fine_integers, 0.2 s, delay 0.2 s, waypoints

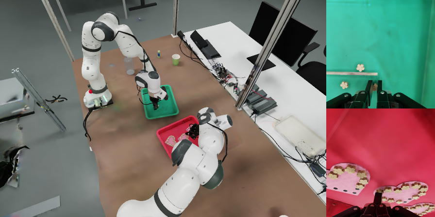R 475 -63 23, -50 41 -76, -63 -78 -1, 0. L 352 251 19, 0 0 -100, -15 -99 0, 11. Camera 48 -609 1196, 24 56 -79, 92 -40 0
47484,-6253,2330,-25917,9117,9417,0,35176,25096,1904,-31282,2316,-16,1145

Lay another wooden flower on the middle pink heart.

47263,-6592,1936,-26053,9082,9521,46,35426,21773,7099,-31008,4184,-913,40
